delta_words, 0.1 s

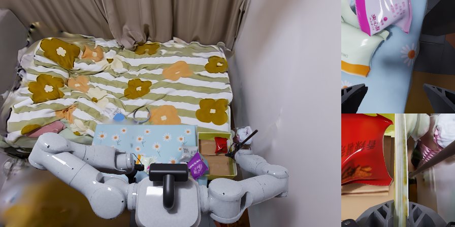R 434 1370 465, 2 90 43, 100 0 -4, 8. L -209 1187 284, 9 100 2, 13 0 -99, 61. Camera 1311, 0 86 50, 100 0 0

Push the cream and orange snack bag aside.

R near 5 tipaway 0 close 8 L right 1 down 5 near 1 tipaway 0 open 1
